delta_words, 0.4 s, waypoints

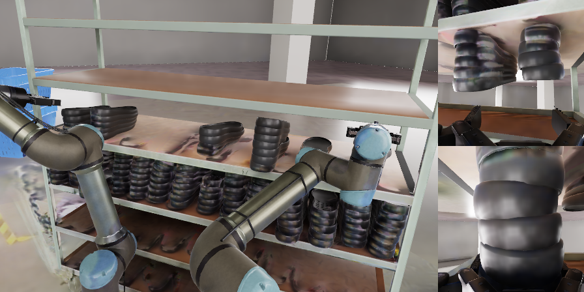R 484 282 985, 42 18 89, -90 -1 43, 82. L -639 272 1289, 60 24 77, -79 0 61, 87. Camera 1319, 1 32 95, 100 -3 0

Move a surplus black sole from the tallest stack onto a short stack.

R left 3 up 13 near 9 tipaway 9 tipright 5 close 40 L right 0 tipaway 0 open 1
